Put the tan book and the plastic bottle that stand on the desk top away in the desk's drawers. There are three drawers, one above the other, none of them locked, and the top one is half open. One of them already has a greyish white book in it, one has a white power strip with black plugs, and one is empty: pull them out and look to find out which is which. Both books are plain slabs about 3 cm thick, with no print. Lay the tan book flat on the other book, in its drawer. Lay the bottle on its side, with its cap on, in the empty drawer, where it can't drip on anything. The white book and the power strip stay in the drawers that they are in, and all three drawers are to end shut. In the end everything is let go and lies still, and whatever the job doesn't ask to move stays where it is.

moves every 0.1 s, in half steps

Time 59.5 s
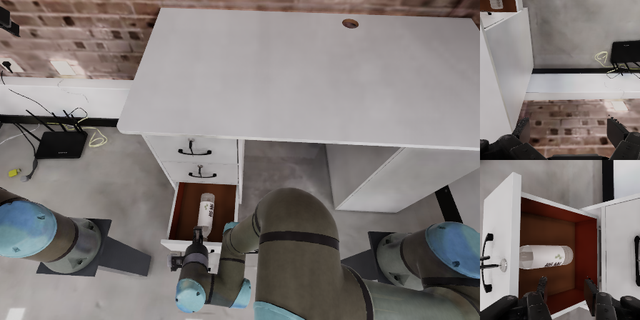C561 R464736299489571570501430571043 L369584378501587549400499503088

R524546367548458495491
R521560380547462498495
R517584410544470502495
R514596436540476503500
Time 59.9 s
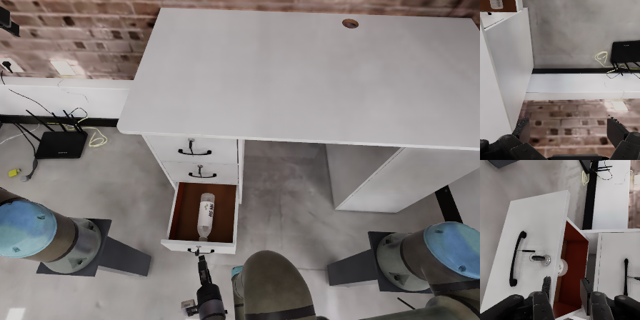C561 R467747279472549583487413547036 L369584378501587549400499503088

R510622475537484506500
R507636494536488509500
R500634516529492509500
R501620525525492508500
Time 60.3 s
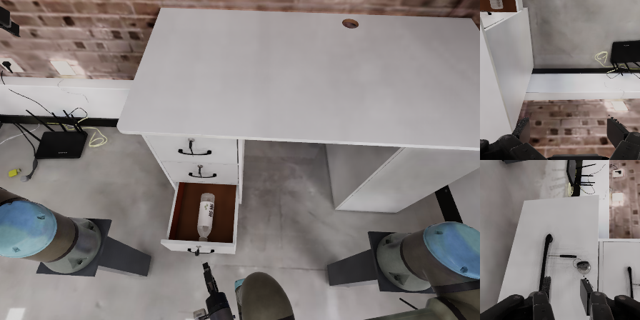C561 R467770278463529589490404527036 L369584378501587549400499503088

R490584540516496504495
R487560551509498504495
R482530555502500499490
R483522552502498499495
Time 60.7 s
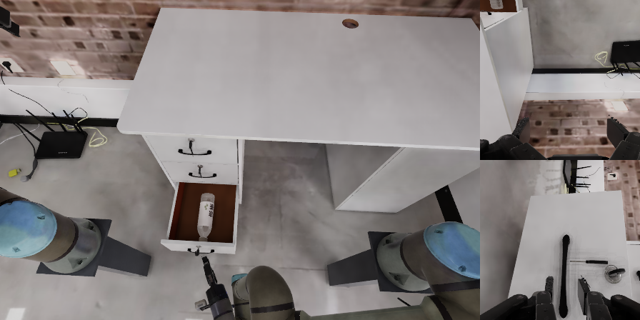C561 R464779285462523589492403521030 L369584378501587549400499503088

R488512541499500498489
R492512531500500500495
R498508515499502498489
R498504507502500499494
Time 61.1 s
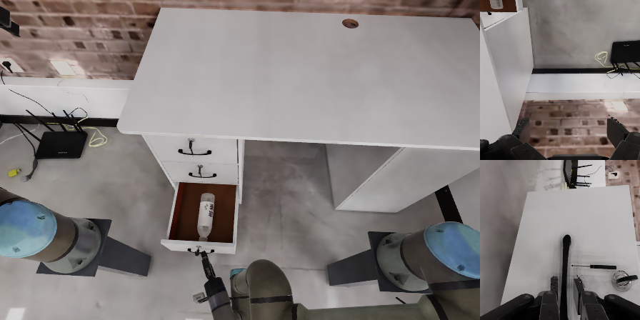C561 R462780291462523590491403521017 L369584378501587549400499503088

R502504501501502498489
R502504501500500500495
R504504501500502500488
R502500499500500500493
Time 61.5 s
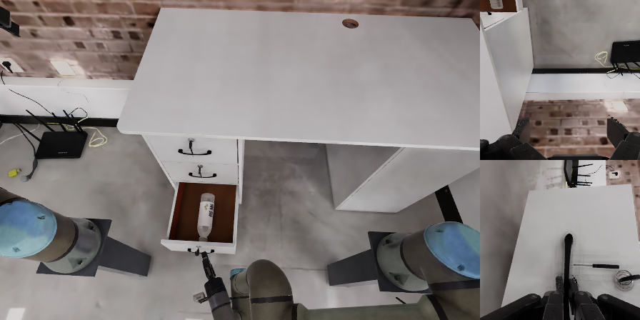C561 R462781291462523590491403521009 L369584378501587549400499503088

R502500499500502500493
R502500499500500500494
hold
hold
